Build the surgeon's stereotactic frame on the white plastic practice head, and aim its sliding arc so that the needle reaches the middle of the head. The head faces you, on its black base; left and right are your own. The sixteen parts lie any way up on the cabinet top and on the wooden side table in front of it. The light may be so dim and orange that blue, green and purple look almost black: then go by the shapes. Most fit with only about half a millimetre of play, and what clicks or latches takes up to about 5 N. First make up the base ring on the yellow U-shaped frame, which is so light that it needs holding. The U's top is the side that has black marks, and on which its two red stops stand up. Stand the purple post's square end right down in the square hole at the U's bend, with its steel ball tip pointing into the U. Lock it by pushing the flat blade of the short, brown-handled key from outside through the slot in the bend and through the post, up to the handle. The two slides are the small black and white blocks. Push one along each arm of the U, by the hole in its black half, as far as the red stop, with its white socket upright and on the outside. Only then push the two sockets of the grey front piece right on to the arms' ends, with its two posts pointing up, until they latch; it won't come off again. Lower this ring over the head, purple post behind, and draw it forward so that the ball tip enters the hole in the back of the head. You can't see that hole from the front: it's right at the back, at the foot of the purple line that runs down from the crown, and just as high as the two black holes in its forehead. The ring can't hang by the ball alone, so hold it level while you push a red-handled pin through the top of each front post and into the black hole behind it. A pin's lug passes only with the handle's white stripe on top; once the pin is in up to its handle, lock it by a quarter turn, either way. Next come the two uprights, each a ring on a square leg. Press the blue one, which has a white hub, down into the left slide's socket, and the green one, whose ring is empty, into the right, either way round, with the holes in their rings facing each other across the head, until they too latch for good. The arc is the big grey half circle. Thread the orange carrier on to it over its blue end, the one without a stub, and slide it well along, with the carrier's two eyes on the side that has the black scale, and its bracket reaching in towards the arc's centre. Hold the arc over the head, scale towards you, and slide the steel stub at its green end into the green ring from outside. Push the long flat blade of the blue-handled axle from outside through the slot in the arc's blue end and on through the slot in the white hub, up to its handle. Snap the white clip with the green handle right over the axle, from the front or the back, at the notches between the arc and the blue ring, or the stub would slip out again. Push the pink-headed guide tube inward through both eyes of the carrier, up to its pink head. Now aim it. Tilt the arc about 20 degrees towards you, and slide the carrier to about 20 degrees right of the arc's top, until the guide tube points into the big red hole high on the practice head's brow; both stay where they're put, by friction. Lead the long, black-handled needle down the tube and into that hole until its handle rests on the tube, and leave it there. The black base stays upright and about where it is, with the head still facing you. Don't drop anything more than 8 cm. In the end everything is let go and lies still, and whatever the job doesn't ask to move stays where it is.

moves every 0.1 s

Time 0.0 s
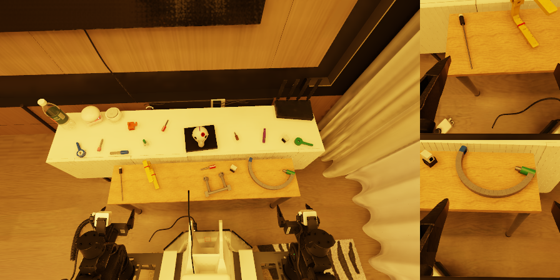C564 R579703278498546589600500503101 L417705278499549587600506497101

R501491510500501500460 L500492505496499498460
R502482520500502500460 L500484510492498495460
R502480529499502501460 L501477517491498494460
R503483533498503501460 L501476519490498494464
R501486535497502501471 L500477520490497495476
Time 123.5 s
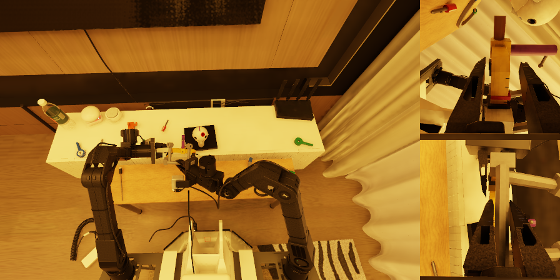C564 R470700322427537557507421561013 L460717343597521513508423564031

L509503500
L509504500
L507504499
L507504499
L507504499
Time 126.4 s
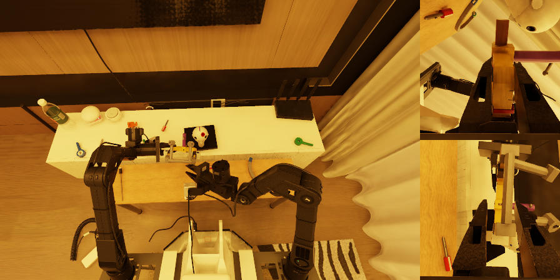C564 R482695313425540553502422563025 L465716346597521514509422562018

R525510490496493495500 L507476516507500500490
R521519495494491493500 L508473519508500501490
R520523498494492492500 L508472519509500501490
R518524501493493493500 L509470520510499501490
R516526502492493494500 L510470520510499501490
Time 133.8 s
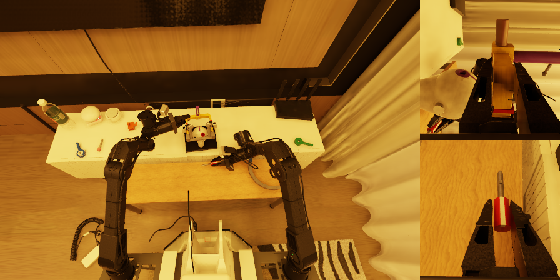C564 R506735333412546489491506599015 L481701376592501538501400499018

R510453507505516493490
R512458506505517495490
R513460505505517496490
R514461504505517498490
R515461504505518499490
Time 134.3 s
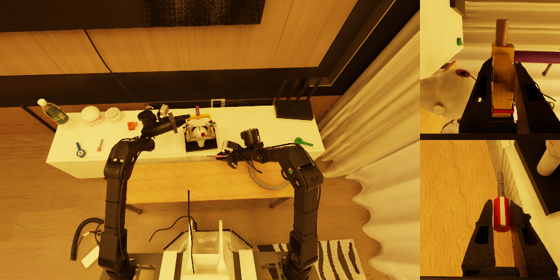C564 R512721337420557517522503597015 L481701376592501538501400499018

R516462503505518500490
R516463501505518502490
R518464500505518503490
R519464499505518504490
R516468499505515504490
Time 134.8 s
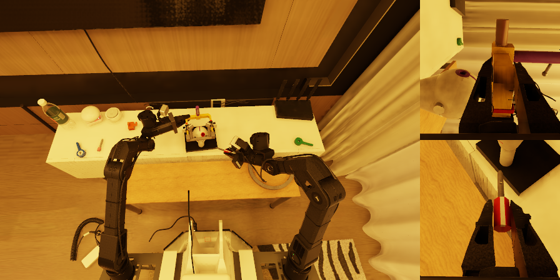C564 R522709338432557546556500583015 L481701376592501538501400499018

R513471498505512504490
R507480498504506503490
R502487498503501502490
R500491500
R500492500
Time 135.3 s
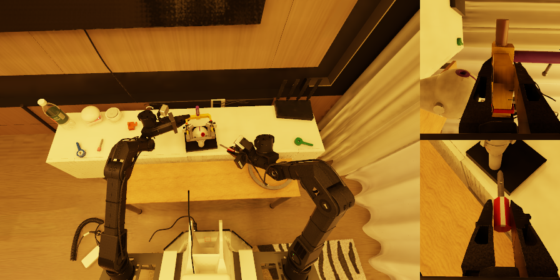C564 R524705338435554553562499578015 L481701376592501538501400499018

R500492500
R500493500
R500494500
R500496500
R500498500
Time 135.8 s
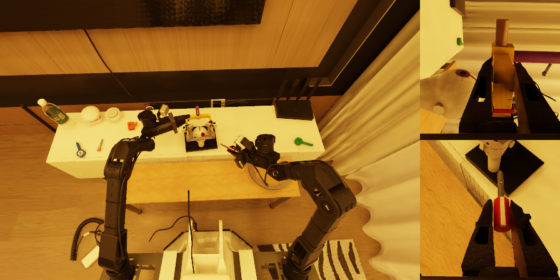C564 R524703338434553554562498578015 L481701376592501538501400499018

hold
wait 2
L500510499
L500520499
L500527499
L500530499
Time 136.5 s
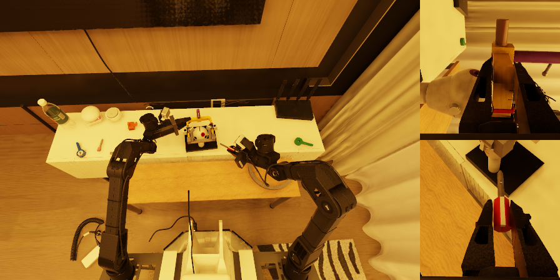C564 R524703338434553553562498578015 L482707376593500538501400499018

L499526500
L498521501
L498517501
L499516501
L499515502
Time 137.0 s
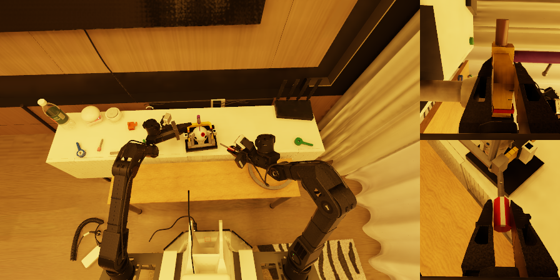C564 R524703338434553553562498578015 L482717376593501538501400500018

L499515502
L499513502
L499512502
L499506502
L498505503
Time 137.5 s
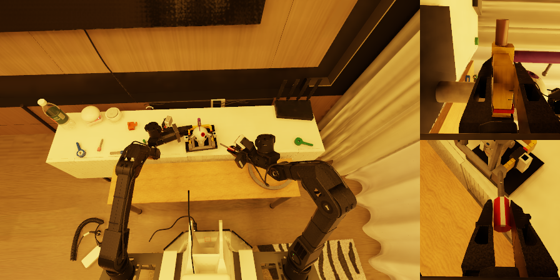C564 R524703338434553553562498578015 L482724376593501538501400500018

L498504504
L499503503
L499504503
L499505503
L499506502
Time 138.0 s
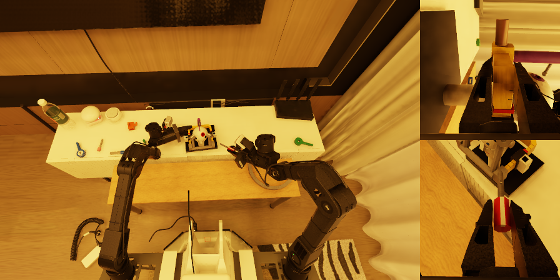C564 R524703338434553553562498578015 L482726377593501538501400500018

L499507501
L499503501
L499500502
L499497502
L499498501
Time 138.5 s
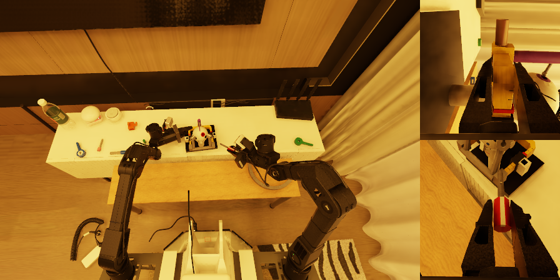C564 R524703338434553553562498578015 L482728377593501538501400500018

L499499501
L498499501
L499499501
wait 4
L501500499
L502500498
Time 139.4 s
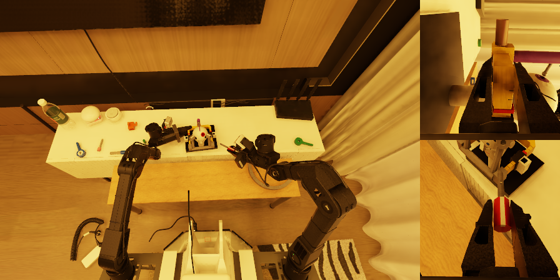C564 R524703338434553553562498578015 L481727378592501538501400499018

L502500496
L502501495
L502500494
L502499495
L502498495
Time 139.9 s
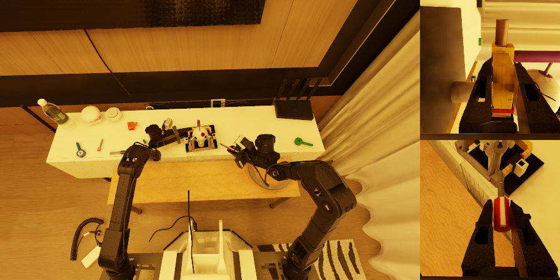C564 R524703338434553553562498578015 L481728376592501538501400499018

L502499495
L502499496
L502499498
L501498499
L501498499
L501498499
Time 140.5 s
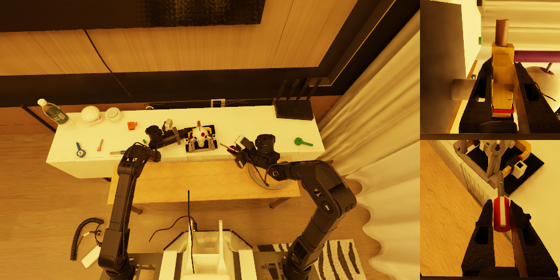C564 R524703338434553553562498578015 L481728375592501538501400499018

L501498499
L501498499
L501499500
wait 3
L500501500499500499490
hold
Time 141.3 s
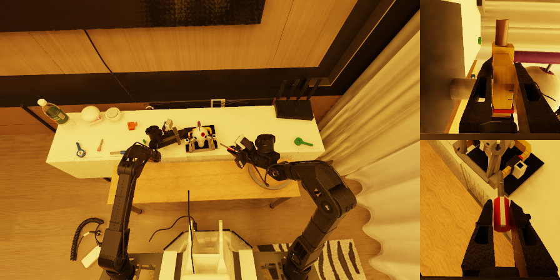C564 R524703338434553553562498578015 L482728375592501538501400500018

hold
hold
hold
R493502505
R488504509
R487507510
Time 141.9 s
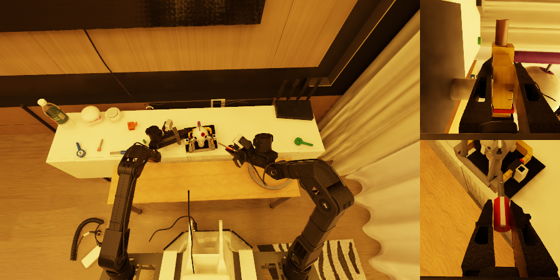C564 R522703339434553553562498579015 L482728375592500538501400500018

R489508508
R491507507
R492505506
R493504505
R493504505
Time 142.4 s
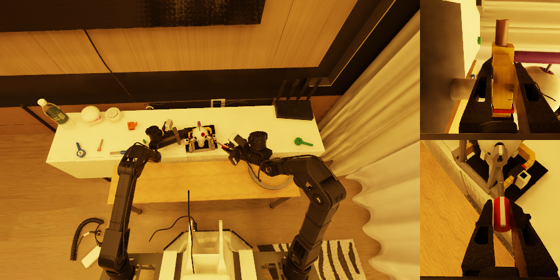C564 R519705342434553553562499579015 L482728375592500538500400500018

R493504505
R494503505
R496503503
R498502501
R499502500
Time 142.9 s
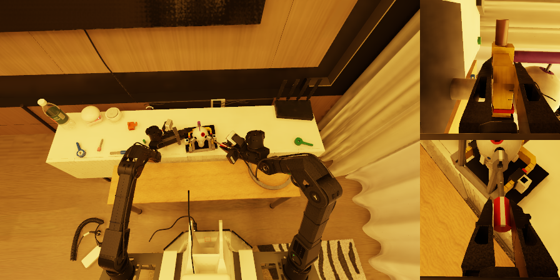C564 R516706344434553553562499579015 L482728375592500538500400500018

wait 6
R499500501
R497500502
R496501503499499500490
R496502503
R498501502
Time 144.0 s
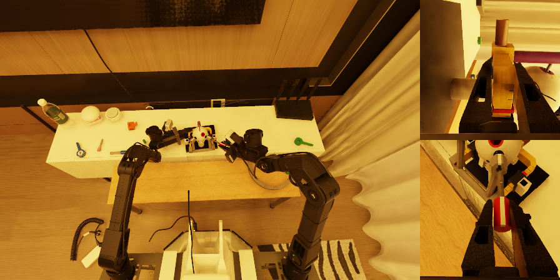C564 R515706345434553553562499579015 L482728375592500538500400500018

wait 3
R499500500
hold
R498501500499500501490
R497501500
R497501501
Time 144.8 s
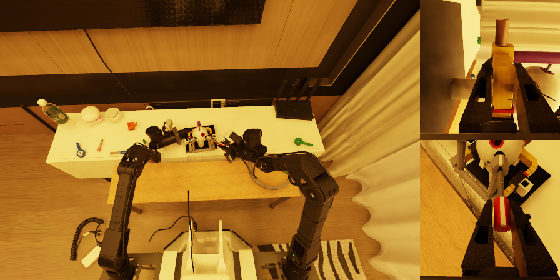C564 R515706345433553552562500579015 L482728375592500538500400500018

R497501502
R497501503
R497502503
R497502502
R497502502
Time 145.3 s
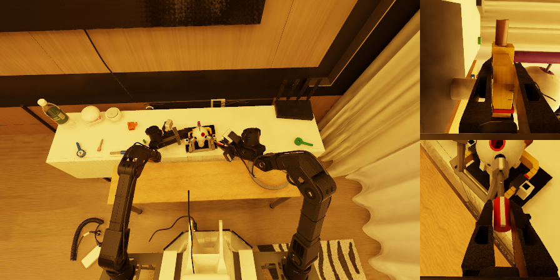C564 R513707346433553552561500579015 L481728375592500538500400500018

R498501502
hold
hold
hold
R496501503 L502500499
R492503506499500499490 L504499498500501500490
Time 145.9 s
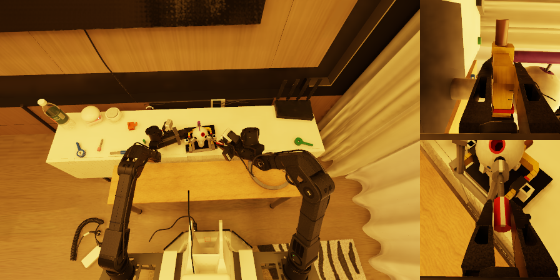C564 R512707347433553552561500579015 L482728375592500538500400500018

R490504507 L504499497
R489504507 L503499498
R489504507 L502498498
R490504507 L502498498
R493503505 L502498499
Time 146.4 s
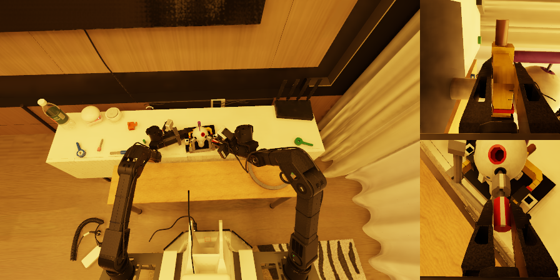C564 R508709350434554551561500579015 L482728374593501538500400500018

R494502504 L502498499
R494502504 L502498499
R495502502 L502498499
R496502501 L502498499
R496502501 L502498499
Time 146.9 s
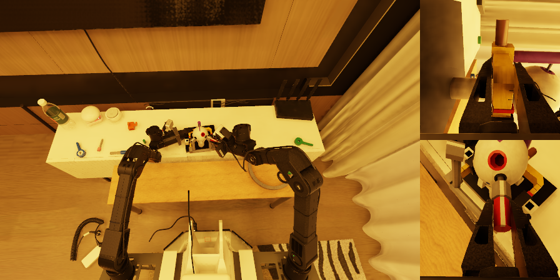C564 R506710352434554551561500579015 L482728374593501538500400501018

R497501501 L502499499
R497501500 L502499499
R498502500 L500500500
R499502500 L498501502
R499502500 L498501501
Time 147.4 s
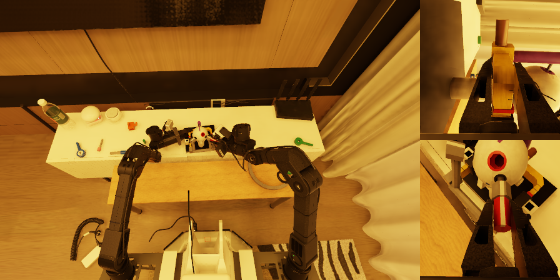C564 R506710352434555551562500579015 L482728374593501538500400501018

R499502500 L498501501
R499502500 L498501501
R499502500 L498501501
R499502500 L498501501
L498501501
hold
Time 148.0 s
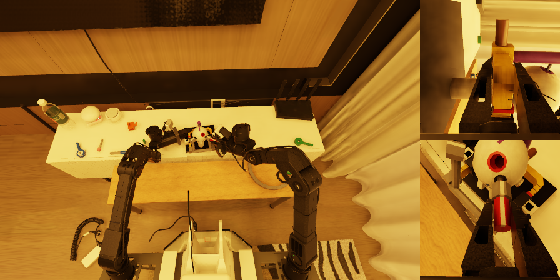C564 R506710352434554551562500579015 L482728374593501537500400500018

hold
hold
R499500499494503503490
R498499500488507507490
R499499501486507510490
R500500501487506511490
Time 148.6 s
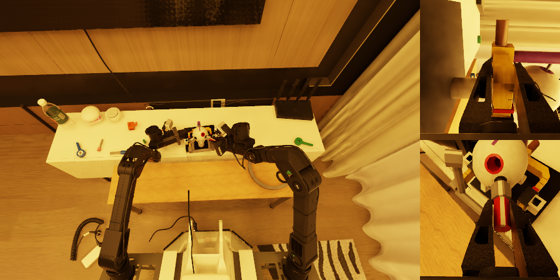C564 R505710352432555549567520571015 L481728374593500537500400500018

R501501501487505511490
R501501501487505511490
R501500501487506511490
R501500501487506510490
R501501500487506510490
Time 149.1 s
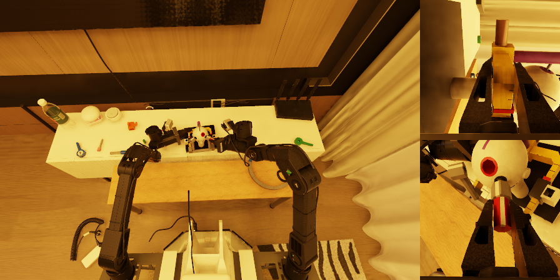C564 R505710352426552543567549555015 L481728374593500537500400500018

R501502500487506511490
R501502500487505511490
R501499502487505511490
R501500502487506511490
R501503500487506511490
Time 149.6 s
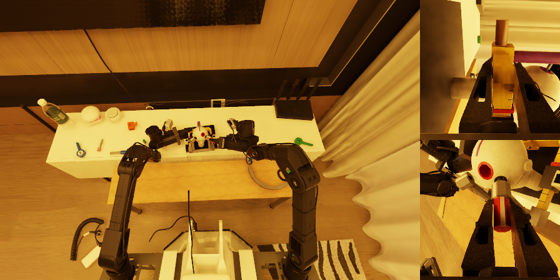C564 R505710352421547539559574532015 L481728374593500537500400500018

R501502500487506511490
R501501501488506510490
R501501501488506510490
R501501501487506511490
R501501501487506511490
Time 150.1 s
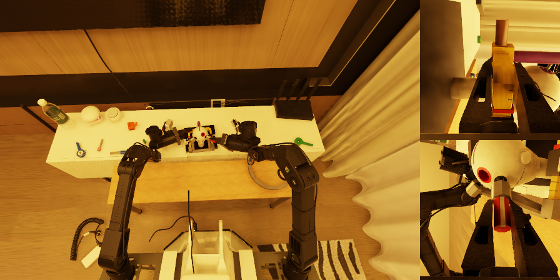C564 R505709352416540537545589506015 L481728374593500537500400501018

R501501501488506511490
R501501501488506511490
R501501501488506511490
R501501501488506510490
R501501501487506510490
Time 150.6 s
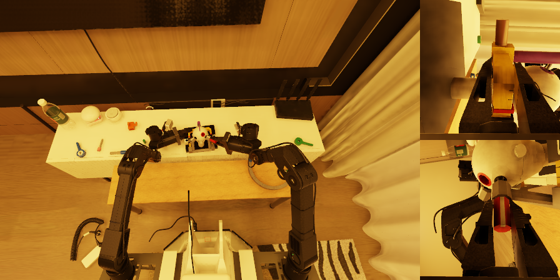C564 R505709352413532537526594479015 L481729374593500537500400501018

R500501501493504506490
hold
hold
hold
hold
L500499500500500500514
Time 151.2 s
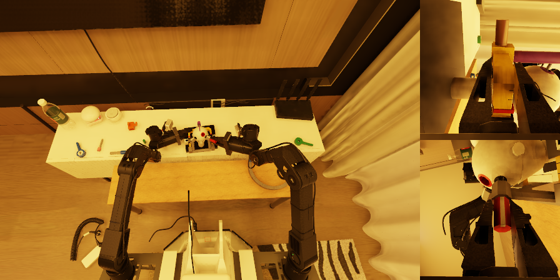C564 R505709352412530538522594476015 L482729374593500537500400501019

L500499500500499500513
L500500500500500500510
L497500501
L497501501
L498501501
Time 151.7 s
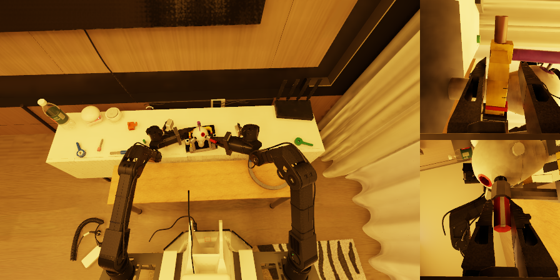C564 R505709352412530538522594476015 L482728374593500537500400500030

L496501499
L494501498
L491500498
L489500497
L488501496
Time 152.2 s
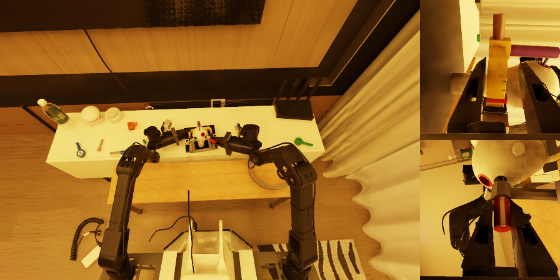C564 R505709352412530538522594476015 L479728373593500537500400499030

L487501496
L488501496
L488501496
L485499496500499501500
L482497495
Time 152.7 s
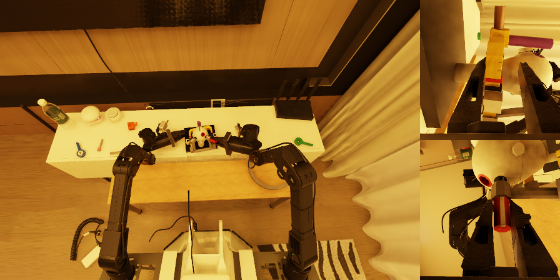C564 R505709352412530538522594476015 L473727371593500537500400499030

L474483495503494505500
L467471495506490509500
L470464495508489512500
L475466495508489513500
L481476493505490514500
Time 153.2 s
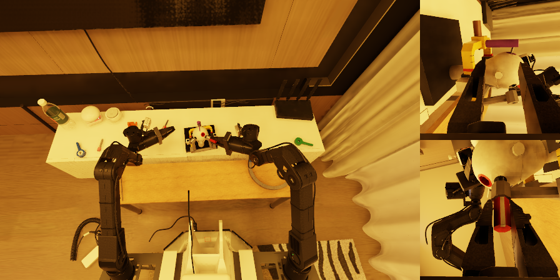C564 R505709352412530538522594476015 L461715370586509551517402489030

L484482492505491515500
L485487492504492516500
L485491493504492516500
L486495494503493517500
L487499494502495517500
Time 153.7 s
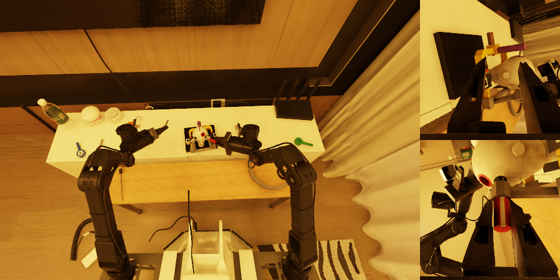C564 R505709352412530538522594476015 L453708367571528565549415483030

L488502496502496517500
L488505498502496518500
L488509500501497518500
L490510502501499518500
L490511506501500518500
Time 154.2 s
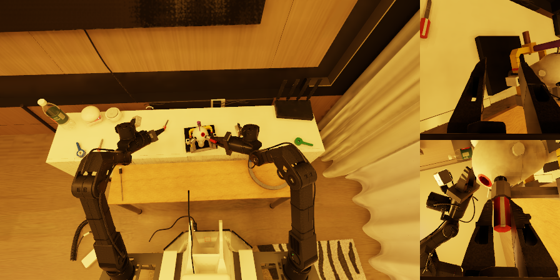C564 R505709352412530538522594476015 L447712366557545569573434483030

L490512508500500518500
L490514510500501518500
L491517510499502518500
L492522511498502519500
L492523512498502518500
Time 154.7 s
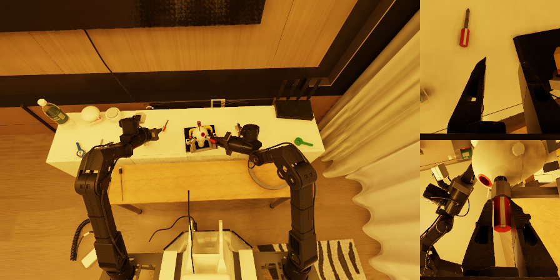C564 R505709352412530538522594476015 L441718371540561569591463480030

L493524514497503518500
L493526514497504518500
L496526515497505516500
L497525513497504513500
L498522512497503510500
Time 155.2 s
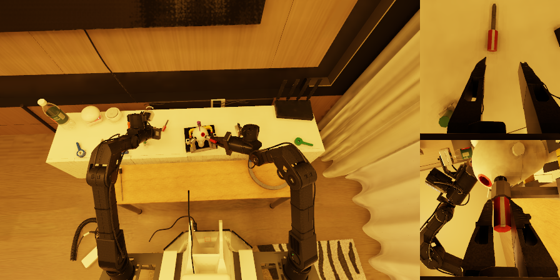C564 R505709352412530538522594476015 L438728377525573564596490474030

L499516507498502506500
L500513506499501504500
L500512505499501503500
L501512505498501503500
L501512504498500502500
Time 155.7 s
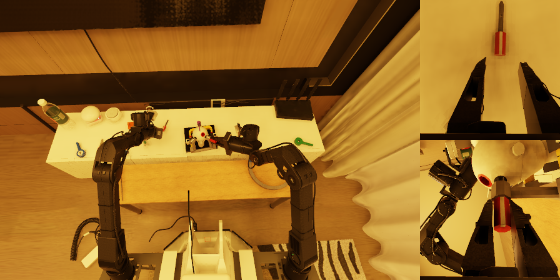C564 R505709352412530538522594476015 L437734381520576562596497472030

L502510504499500502500
L501510504
L501511503499501502500
L500510502
L500507501
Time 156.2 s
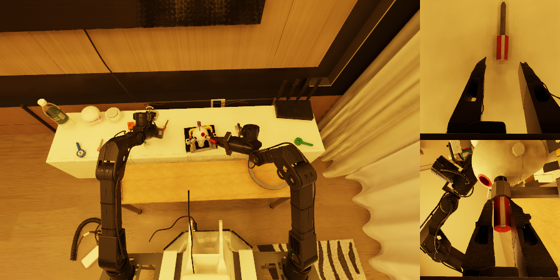C564 R505709352412530538522594476015 L437737383519576562596499472030

L500504500
L500503499
L500504499
L500504499
L500503499
L500503499
hold
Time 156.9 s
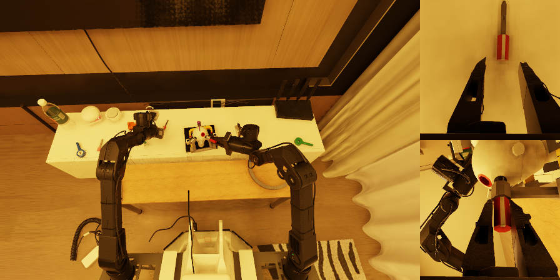C564 R505709352412530538522594476015 L437738383519577561596499472030

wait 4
L503507504
L505513508
L504512506
L503510506
L502507507
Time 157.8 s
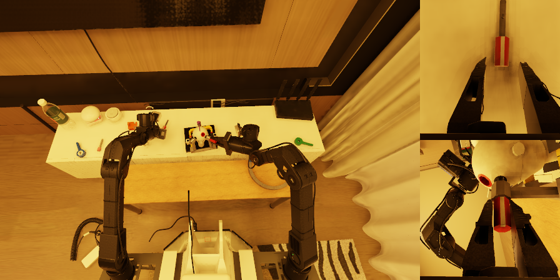C564 R505709352412530538522594476015 L439743385519577561596499471030

L502506507
L502507506
L502506506
L502505506
L502503504
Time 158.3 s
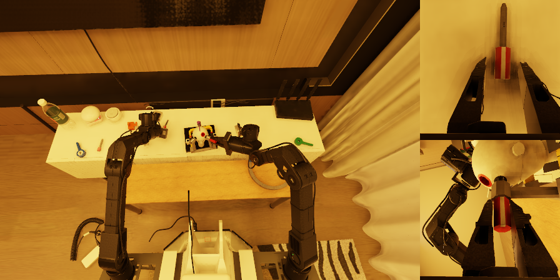C564 R505709352412530538522594476015 L440746388519577561596500471030

L501504504
L501504504
L501502503500500500471
L500501501500500500471
L500501500499500500485
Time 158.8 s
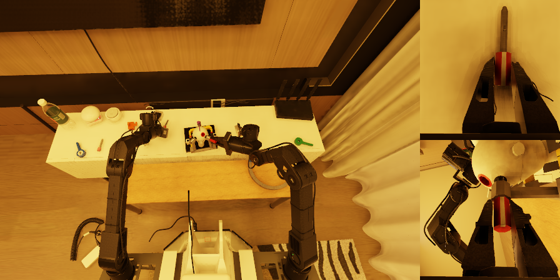C564 R505709352412530538522594476015 L440747389518577561596500471014

L500501500499500500487
L501501500500500500487
L500501500500500500487
hold
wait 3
L500493500
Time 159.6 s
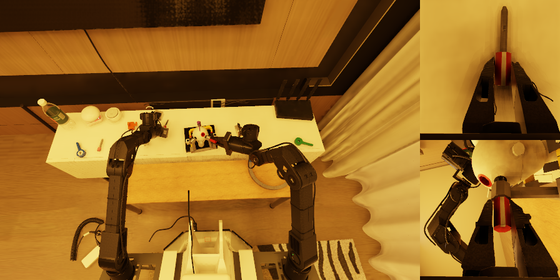C564 R505709352412530538522594476015 L440747389518577561596500471014

L500486500
L501472500
L502459502
L509444500502501499490
L514438496502502499490
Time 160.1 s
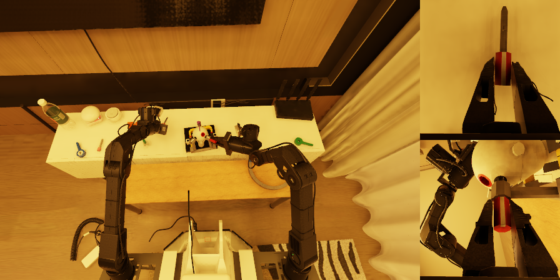C564 R505709352412530538522594476015 L442735387519579558595499470014

L522443486501504499490
L525449478500505499490
L527457469498506500490
L526464463497507500490
L522472463497507500490
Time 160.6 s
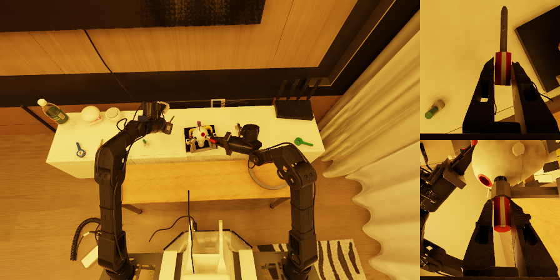C564 R505709352412530538522594476015 L454715374524581553592498461014

L516478465497506500490
L512482468498505500490
L510484467498505500490
L508484465498505500490
L507484466499505500490
